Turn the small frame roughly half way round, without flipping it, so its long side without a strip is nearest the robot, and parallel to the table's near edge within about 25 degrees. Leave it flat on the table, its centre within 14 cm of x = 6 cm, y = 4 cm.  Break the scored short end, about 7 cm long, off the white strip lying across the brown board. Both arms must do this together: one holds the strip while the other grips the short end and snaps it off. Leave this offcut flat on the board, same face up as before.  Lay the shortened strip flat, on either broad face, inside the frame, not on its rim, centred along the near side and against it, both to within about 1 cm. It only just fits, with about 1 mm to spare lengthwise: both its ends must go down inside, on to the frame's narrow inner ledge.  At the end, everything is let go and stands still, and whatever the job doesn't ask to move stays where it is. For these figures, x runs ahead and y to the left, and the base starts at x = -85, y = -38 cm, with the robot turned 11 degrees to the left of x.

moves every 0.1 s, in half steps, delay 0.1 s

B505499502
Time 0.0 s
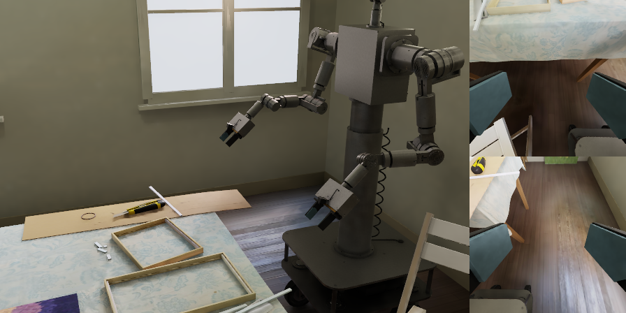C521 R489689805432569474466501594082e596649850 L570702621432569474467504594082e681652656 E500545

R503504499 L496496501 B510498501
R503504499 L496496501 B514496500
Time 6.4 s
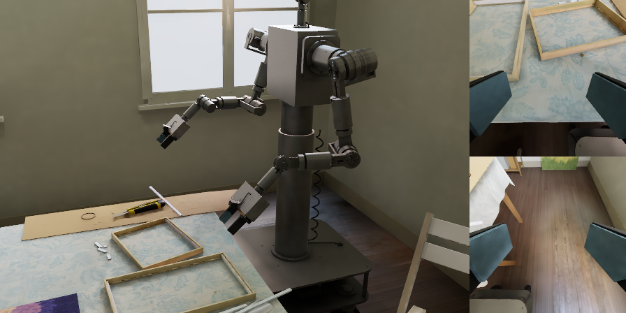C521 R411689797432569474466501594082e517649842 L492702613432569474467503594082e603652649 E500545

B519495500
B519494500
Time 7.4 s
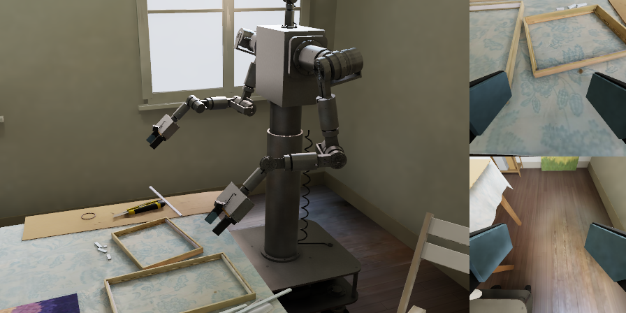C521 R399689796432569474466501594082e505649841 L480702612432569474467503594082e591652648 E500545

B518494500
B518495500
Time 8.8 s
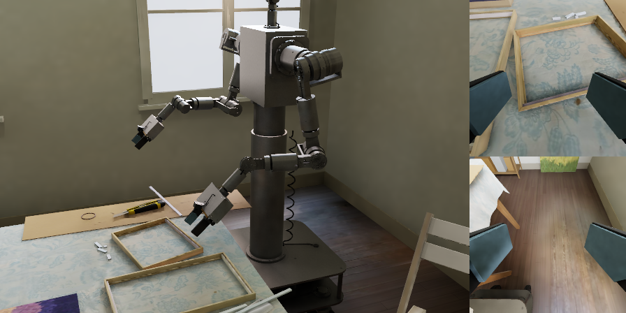C521 R381689794432569474466501594082e487649839 L463702610432569474467503594082e573652646 E500545

B519495500
B518495500
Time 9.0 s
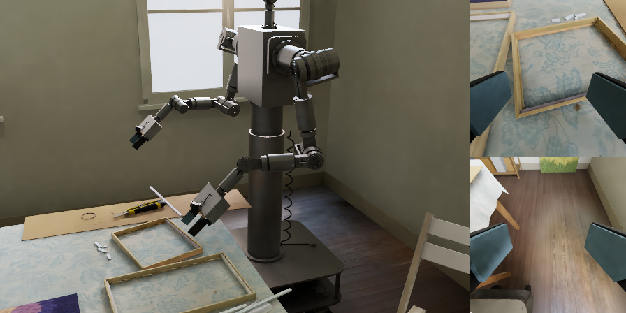C521 R378689794432569474466501594082e485649839 L460702610432569474467503594082e571652646 E500545

B518495500
B518495500
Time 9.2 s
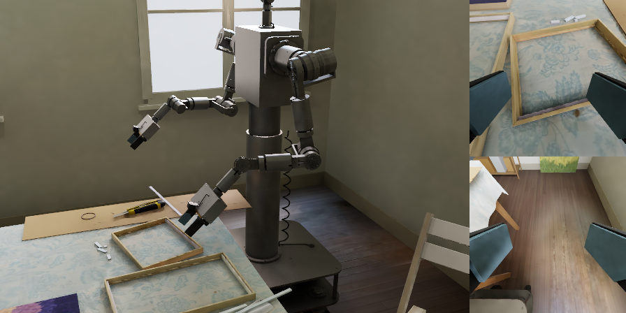C521 R376689794432569474466501594082e482649839 L458702610432569474467503594082e568652645 E500545

B518494500
B519494500
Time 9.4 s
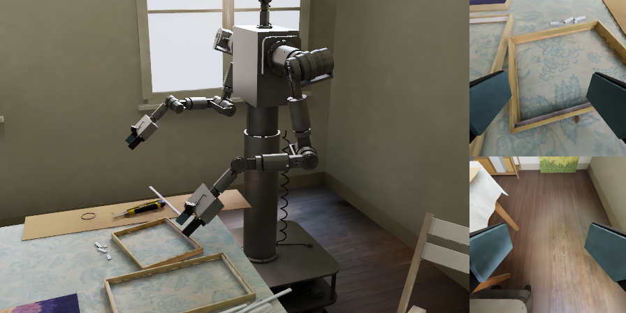C521 R374689794432569474466501594082e480649839 L455702610432569474467503594082e566652645 E500545

B514496500
B509497500
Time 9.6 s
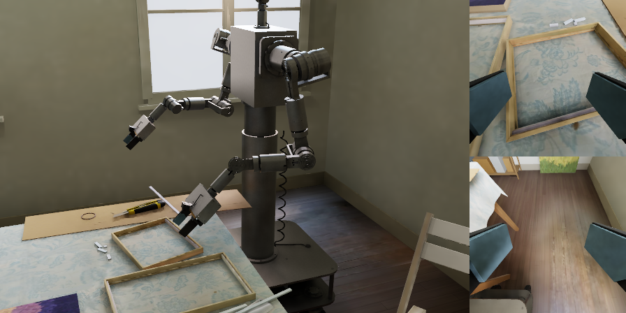C521 R371689793432569474466501594082e478649839 L453702610432569474467503594082e563652645 E500545

B505498500
hold
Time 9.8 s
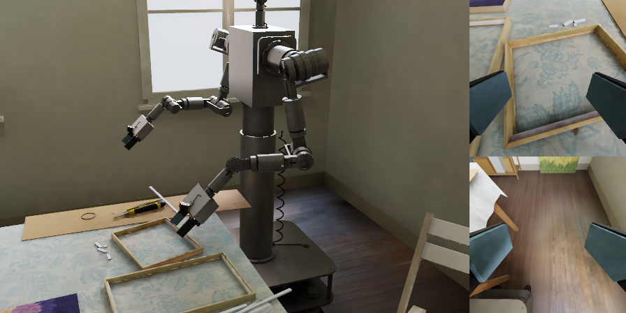C521 R370689793432569474466501594082e476649838 L451702609432569474467503594082e562652645 E500545

hold
hold
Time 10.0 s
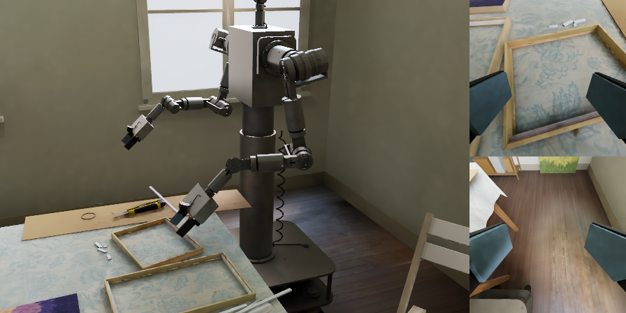C521 R369689793432569474466501594082e476649838 L451702609432569474467503594082e562652645 E500545

hold
L490500518505496491460
L478500532510494482460
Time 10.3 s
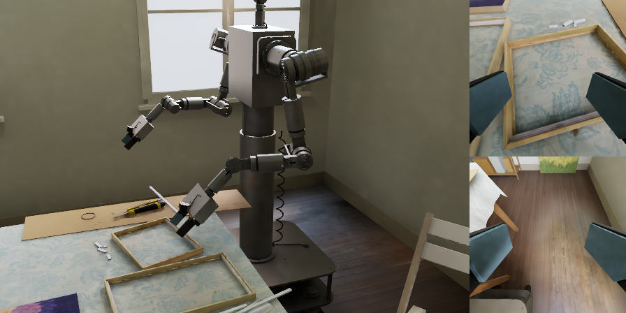C521 R369689793432569474465501594082e476649838 L451702610434571474467504594075e560652645 E500545

L460494554515492476467
L452494568518488468485
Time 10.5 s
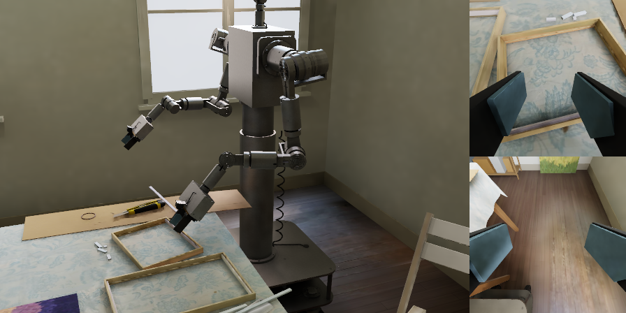C521 R369689793432569474465501594082e476649838 L449702614441577475464502593045e553652647 E500545

L444490573520488467494
L444490573520488467500
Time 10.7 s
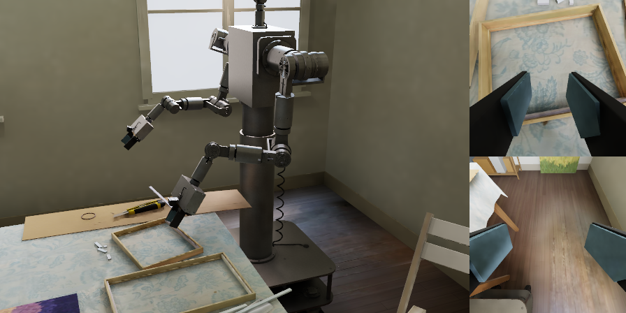C521 R369689793432569474465501594082e475649838 L444702622454586479459501591037e539650650 E500545

L444488573520486467500e370444496
L444490573520486467500e369428485
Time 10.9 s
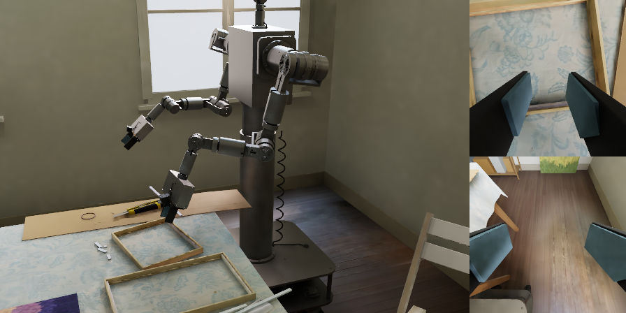C521 R369689793432569474465501594082e475649838 L439702630467593485454499589036e524645652 E500545

L448492567517488466500
L447488570518488466500
